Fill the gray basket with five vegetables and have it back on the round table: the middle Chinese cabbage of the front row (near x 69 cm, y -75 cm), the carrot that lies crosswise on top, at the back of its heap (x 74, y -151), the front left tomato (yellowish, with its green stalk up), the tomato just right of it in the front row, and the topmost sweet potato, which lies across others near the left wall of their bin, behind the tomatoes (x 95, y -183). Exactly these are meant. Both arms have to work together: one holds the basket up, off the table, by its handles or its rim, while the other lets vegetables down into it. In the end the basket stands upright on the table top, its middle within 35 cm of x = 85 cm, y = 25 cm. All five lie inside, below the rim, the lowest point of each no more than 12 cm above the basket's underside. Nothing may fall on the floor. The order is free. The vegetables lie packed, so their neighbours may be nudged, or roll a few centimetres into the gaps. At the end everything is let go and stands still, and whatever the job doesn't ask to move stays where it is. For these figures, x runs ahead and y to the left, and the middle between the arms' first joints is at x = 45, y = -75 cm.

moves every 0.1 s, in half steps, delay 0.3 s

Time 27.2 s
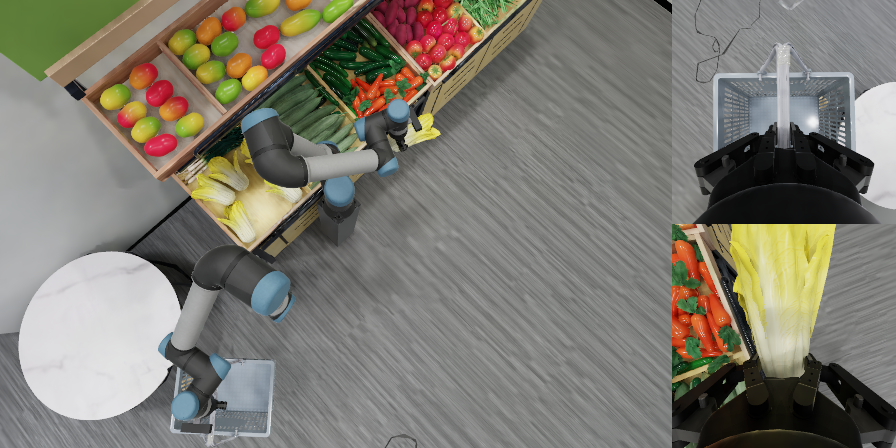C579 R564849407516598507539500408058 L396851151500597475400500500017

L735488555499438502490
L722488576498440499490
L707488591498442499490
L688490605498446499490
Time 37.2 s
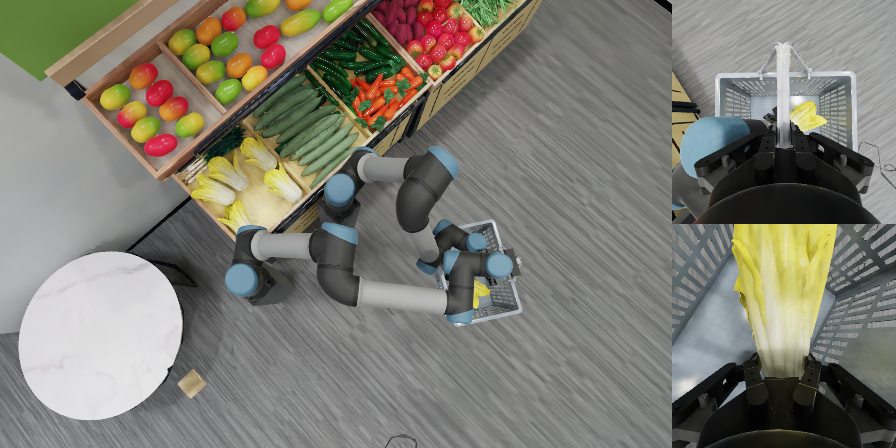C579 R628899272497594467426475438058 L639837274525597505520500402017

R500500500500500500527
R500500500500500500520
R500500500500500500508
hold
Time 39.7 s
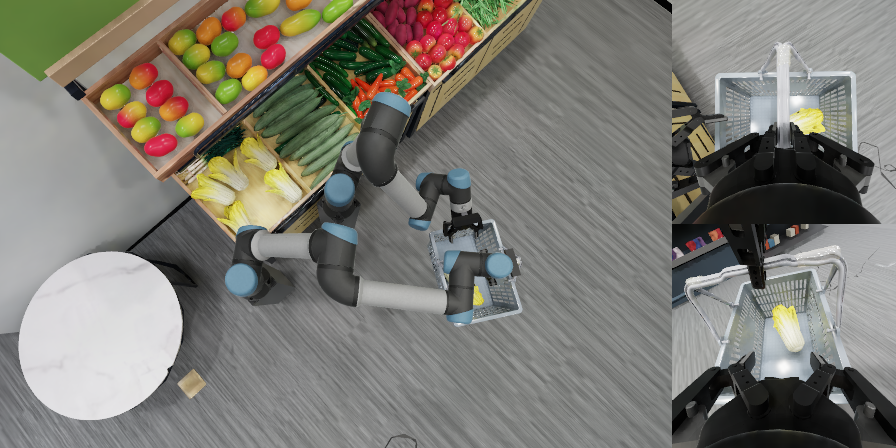C579 R626850302526571435403520483085 L639837274525597505520500402017

hold
R504502512499496502500
R517506542500486504500
R533510587503468510500
R547516638504452517500
R553522686506436522500
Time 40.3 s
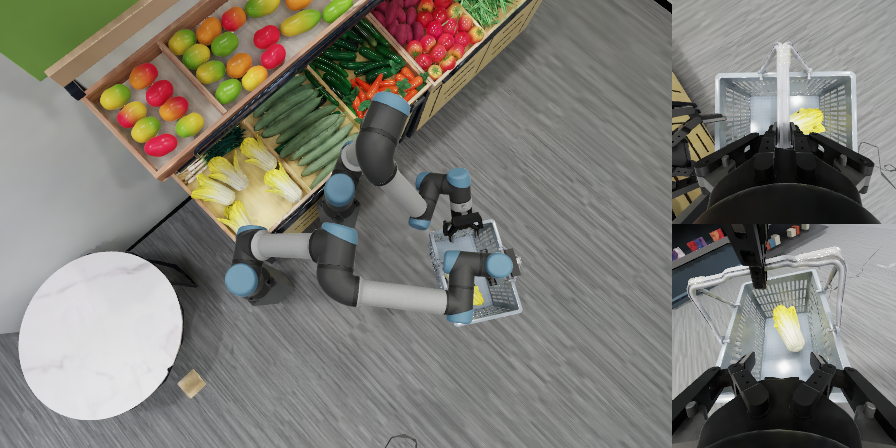C579 R626850303527571435404519481085 L639837274525597505520500402017

R548524730505424526500
R531526766504412528500
R504526796501402529500
R471528819501394529500
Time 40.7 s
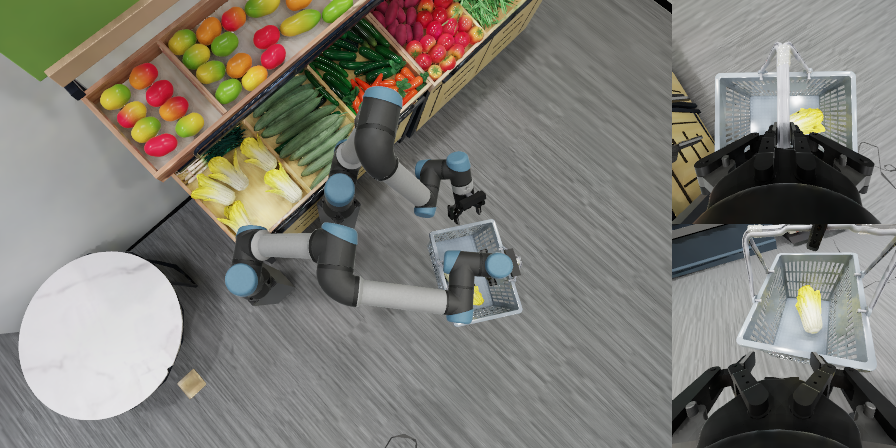C579 R635854335539577450415509447085 L639837274525597505520500402017

R471518708499430517500
R443516712499428519500
R408518735496418520500
R416516710497428518500
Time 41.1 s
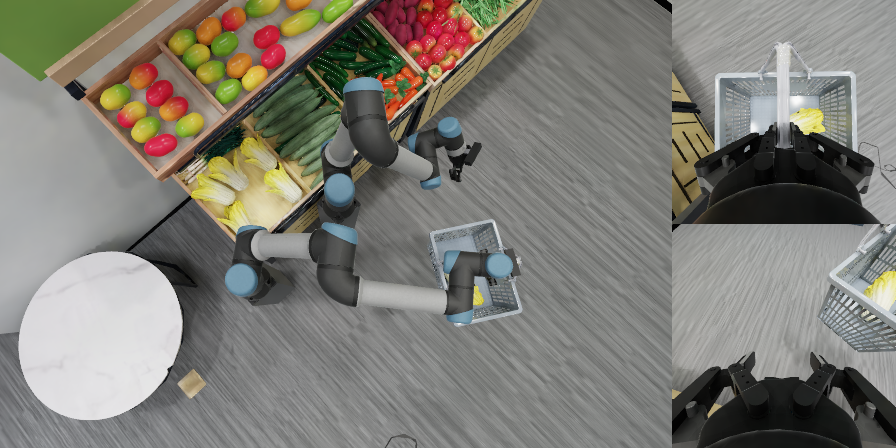C579 R634858381547584475454499411085 L639837274525597505520500402017

R393514696498426516500
R357514705497418518500
R372512681496426516500
R357510660497432514500
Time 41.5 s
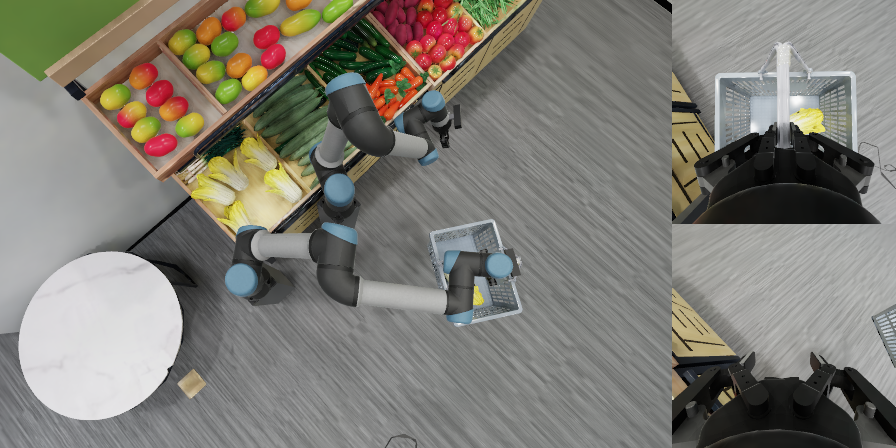C579 R620860418545589494497494400085 L639837274525597505520500402017

R334508652497426514500
R349508635497434512500
R349506609496440509500
R341504597496440509500
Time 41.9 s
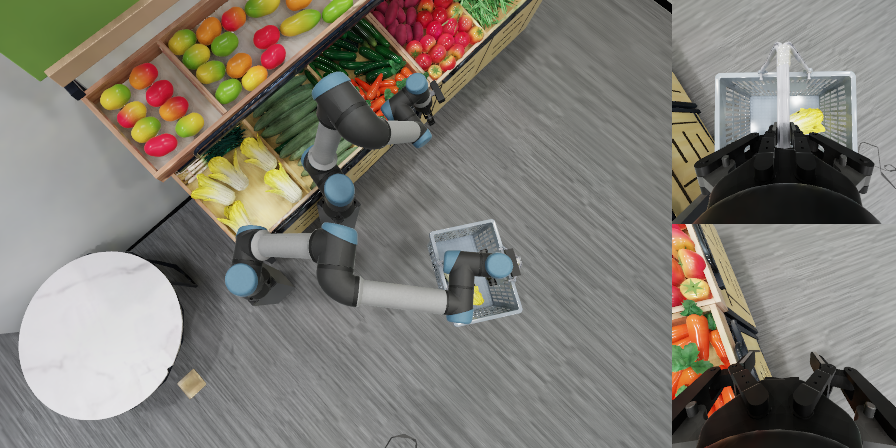C579 R595863449535593510542494410085 L639837274525597505520500402017

R291506613497424514500
R324504581497436512500
R365502555499454508500
R418500531498472504500
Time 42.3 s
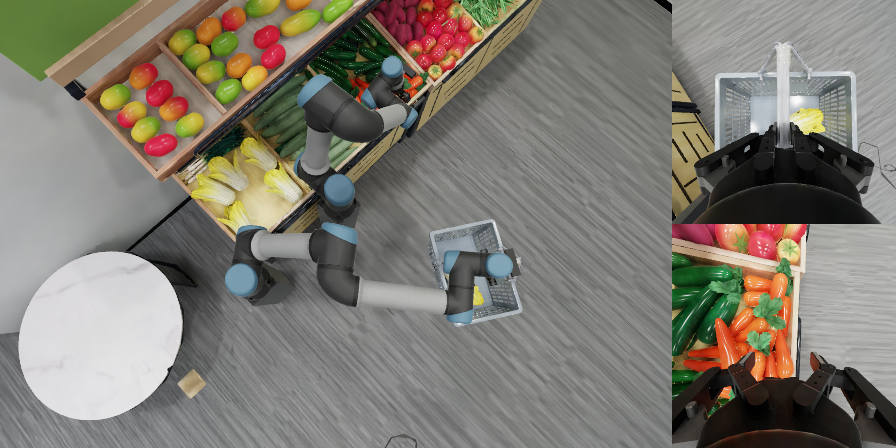C579 R559864474519596521580497440085 L639837274525597505520500402017

R466500514499488502500
R493500506
hold
hold
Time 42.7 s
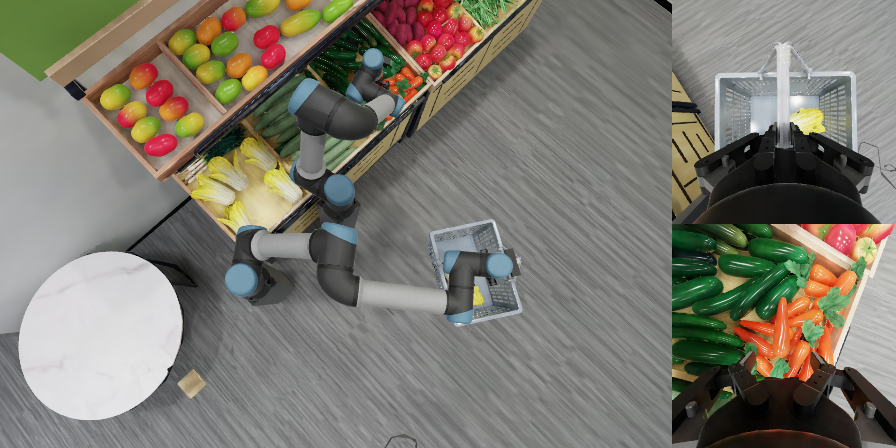C579 R541864481511597523591500459085 L639837274525597505520500402017

hold
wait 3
R500500500500500500471
R500500500500500500471
R500500500500500500474
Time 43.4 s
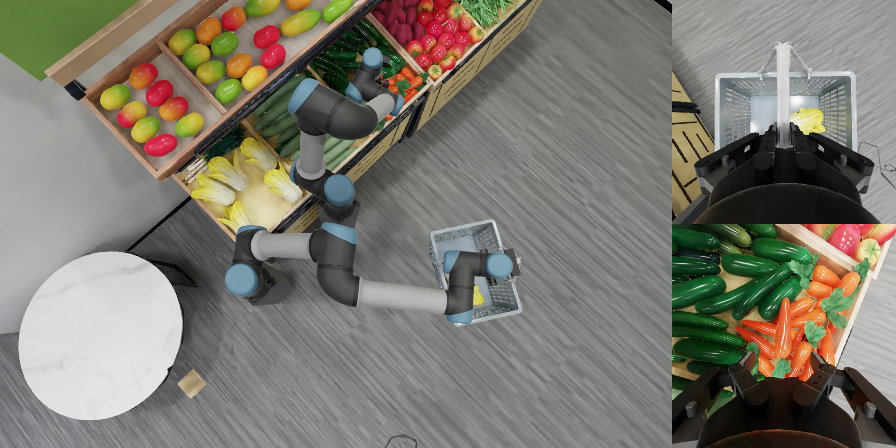C579 R541864481510597523591500460085 L639837274525597505520500402017

R500500500500500500489
hold
hold
R505524509
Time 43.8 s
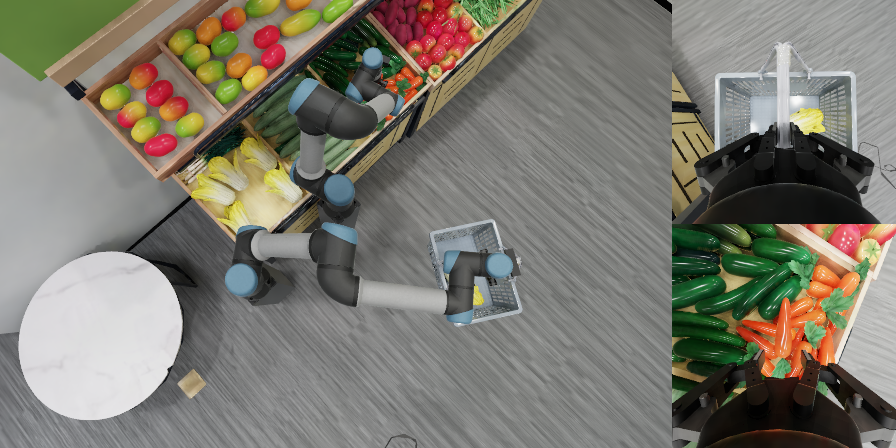C579 R541864481510597523591500460056 L639837274525597505520500402017

R513582527500506500500
R517636542500510500500
R513632536500512500500
R506572518
R502520505
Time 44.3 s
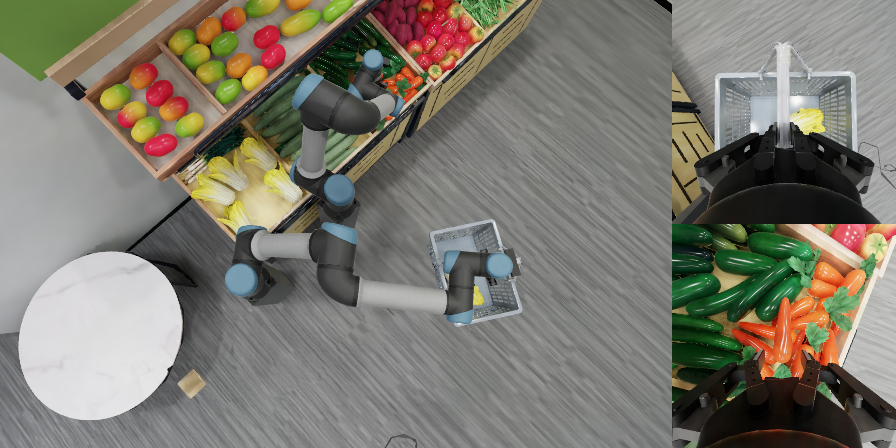C579 R542873484511597523591500458056 L639837274525597505520500402017

hold
hold
hold
hold
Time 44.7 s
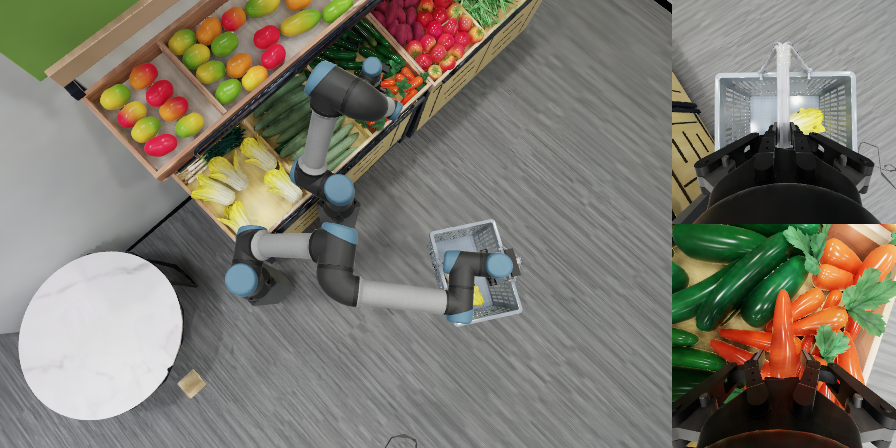C579 R544886487511597523589500454056 L639837274525597505520500402017

R500498500500500500460
R500498500500500500460
R500498500500500500460
R500498500501500498461
R500498500501500498465
R500498500500500500466
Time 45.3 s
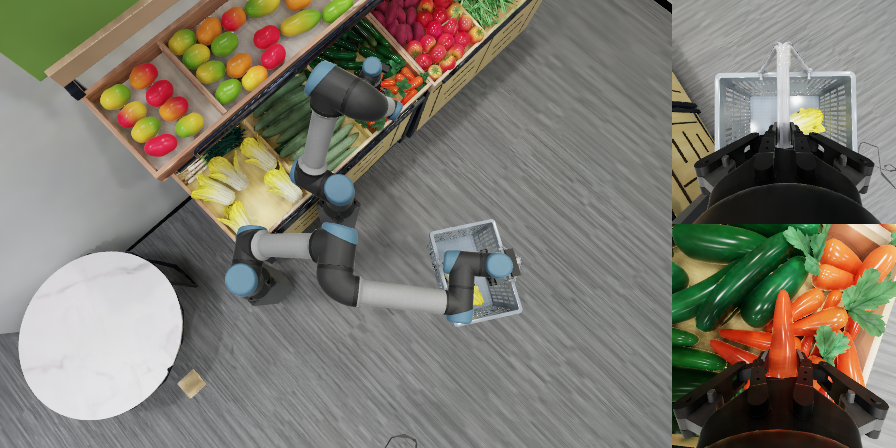C579 R544885487511597522589500454035 L639837274525597505520500402017

R498500499500500500466
hold
hold
R502464501
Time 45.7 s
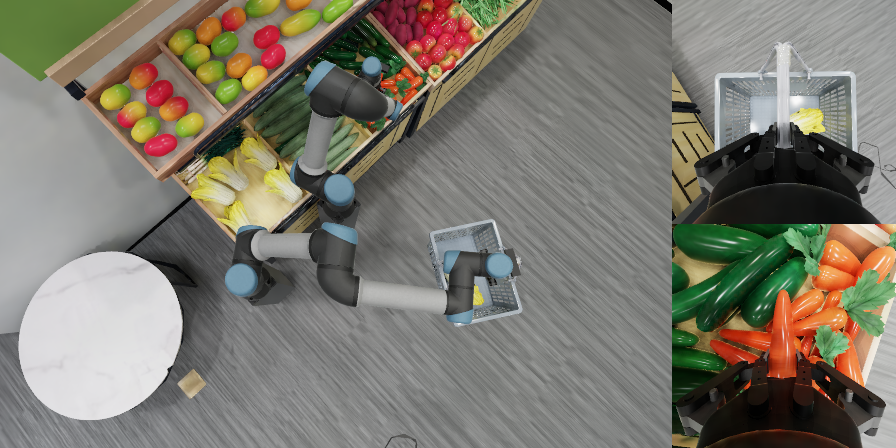C579 R544885487512597523589500454034 L639837274525597505520500402017

R502398501
R500368500
R501410498
R500470500
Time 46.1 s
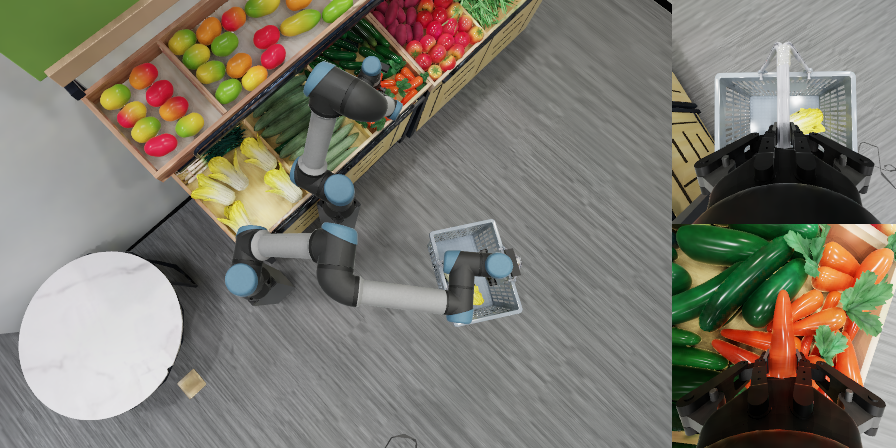C579 R544882487512597523589500454034 L639837274525597505520500402017

hold
hold
hold
hold
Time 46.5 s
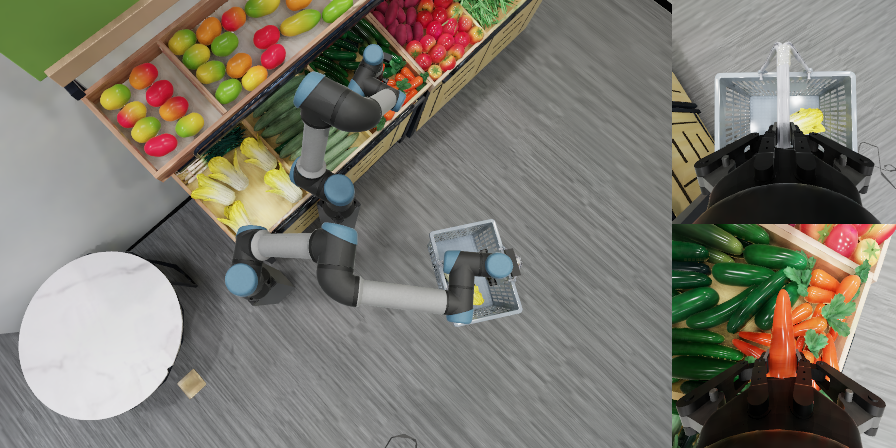C579 R544868487512597523589500454034 L639837274525597505520500402017

R512500496
R543498485498508499490
R589492467497518497490
R636486443496528494490
R676480414495536491490
R704476383493544491490
R723472347491550490490
R729468311489556489490
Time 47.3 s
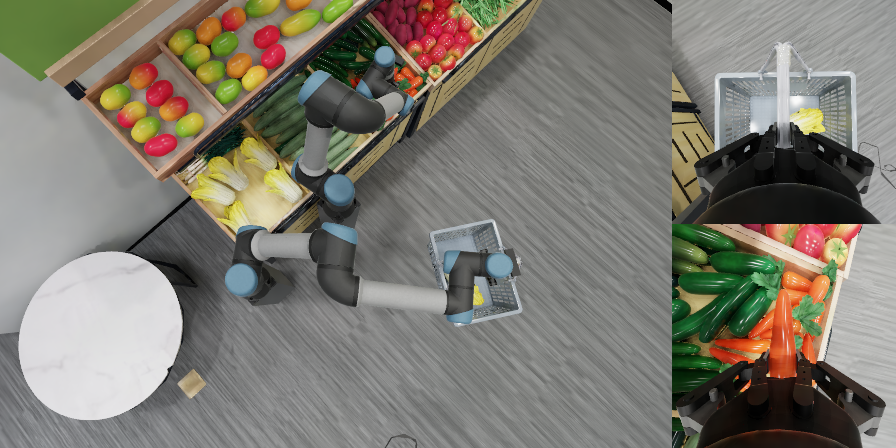C579 R565866478518597518581496442034 L639837274525597505520500402017

R726466275487560490490
R642476344490540494490
R629474324489540495490
R626468283487548495490
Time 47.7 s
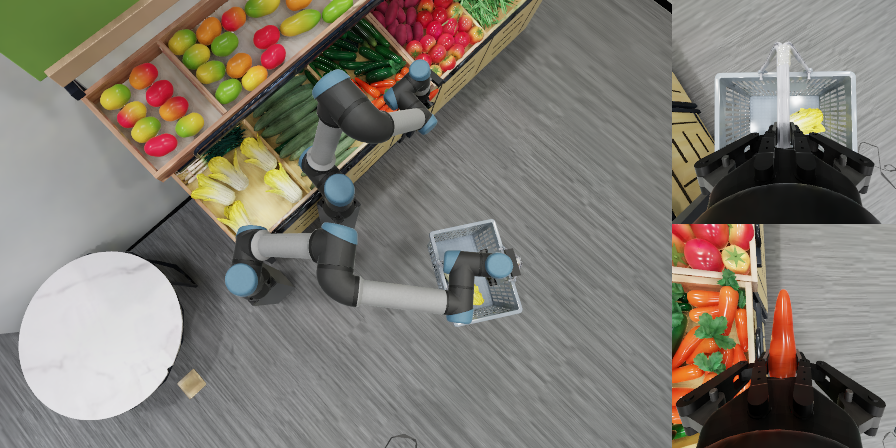C579 R600862452527596506561488422034 L639837274525597505520500402017

R612472306489542495490
R589472294489542495490
R574468262486546497490
R564472286488542497490
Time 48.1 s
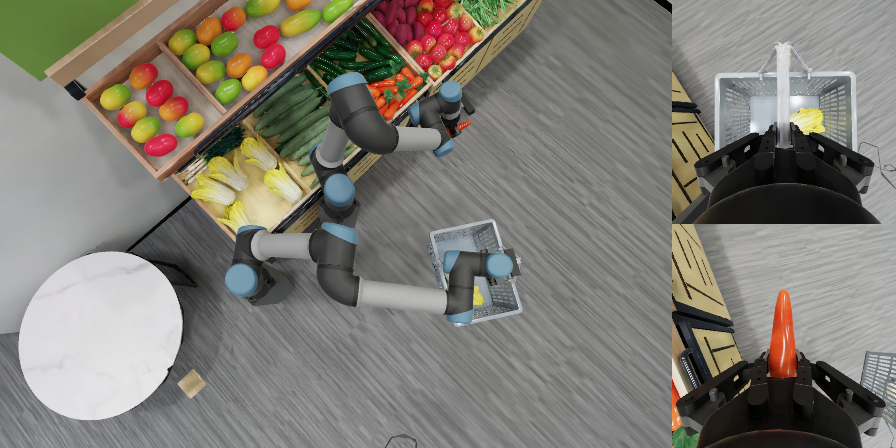C579 R626857416530595491535480409034 L639837274525597505520500402017

R539472289487542499490
R521468271487546499490
R515472294489540500490
R494472309491536501490
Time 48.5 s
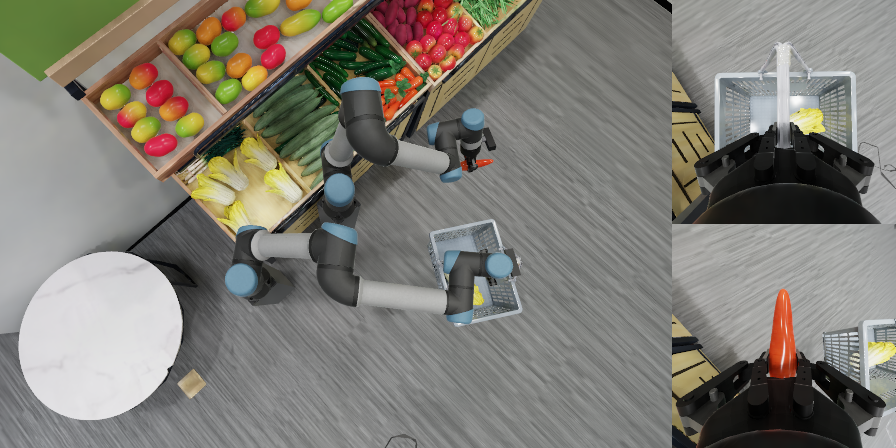C579 R638852379527593476511473404034 L639837274525597505520500402017

R478472305490538503490
R460464250486550503490
R449468287488542504490
R447472329490534503490
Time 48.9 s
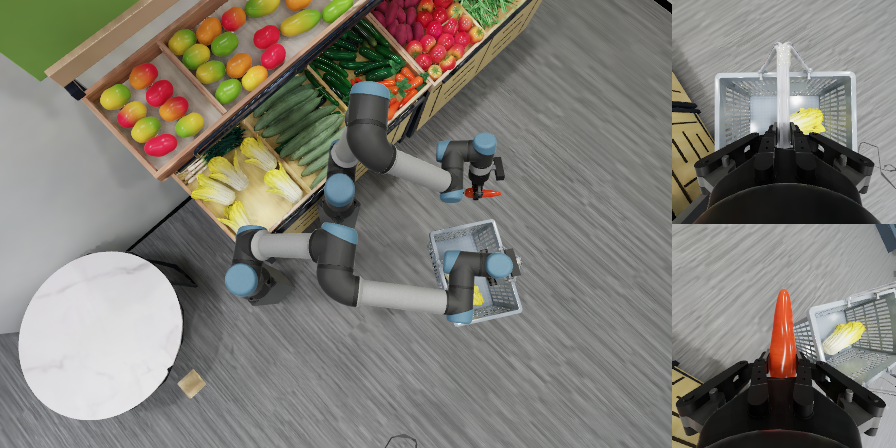C579 R640847343520591465488466407034 L639837274525597505520500402017

R456478376493526501490
R470486425496516500490
R486494466497508501490
R496496490
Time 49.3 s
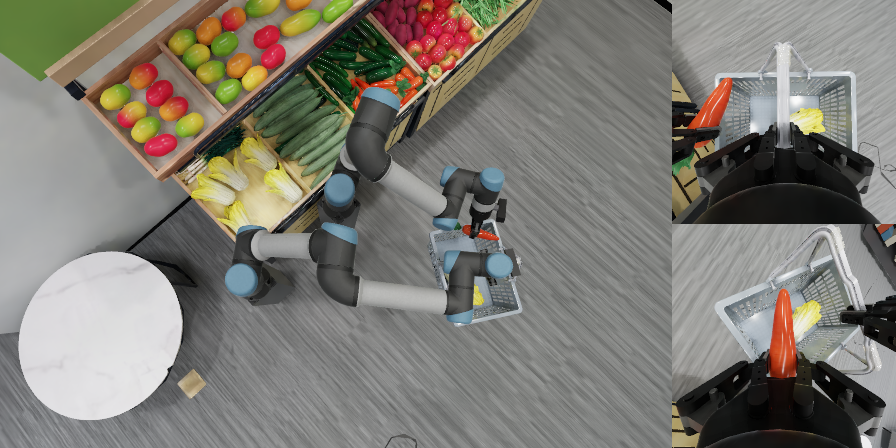C579 R630841304507589454464459416034 L639837274525597505520500402017

hold
hold
hold
hold
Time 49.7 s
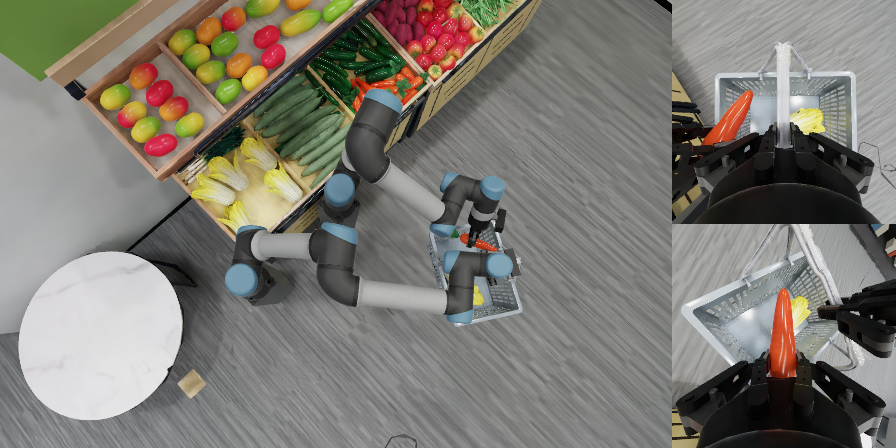C579 R629841299505588453461458418034 L639837274525597505520500402017

R508518497504500500490
R523570490514500497490
R544638483526500494490
R553696476539500490490
R550728477545500486490
R539734484548500483490
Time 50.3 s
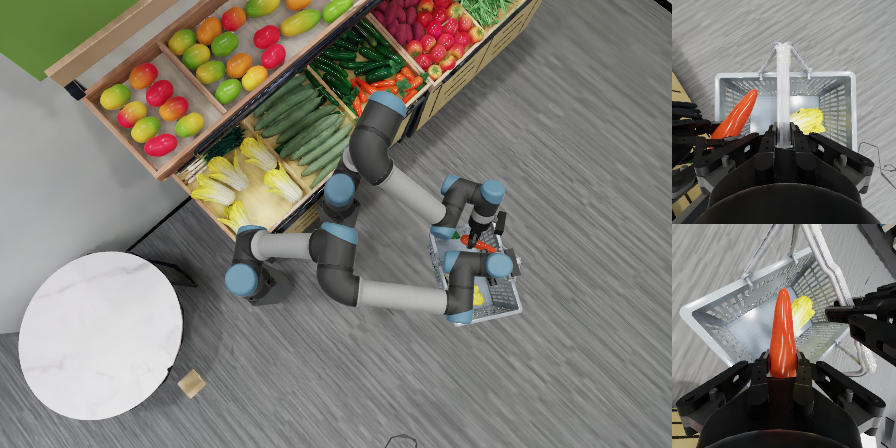C579 R631848298506590457461463416034 L639837274525597505520500402017

R524714495544500481490
R511670500537500485490
R501610503522502489490
R497552503510502496490
